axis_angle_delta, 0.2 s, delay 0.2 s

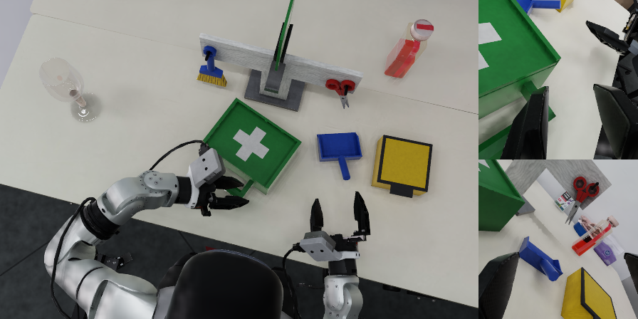R 255 -140 104, 96 27 -2, 20 -68 70, 80. L 229 36 91, 25 -87 -43, -79 -44 43, 35. Camera 74 -2 940, 25 6 -97, 24 -97 0

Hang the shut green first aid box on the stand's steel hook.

right position: -0.1 0.2 0.5; rotation: 0.44 -0.70 0.57 1.1; gripper: 8.2
left position: 0.0 0.8 -0.6; rotation: 0.68 -0.26 -0.68 30.1; gripper: 3.5
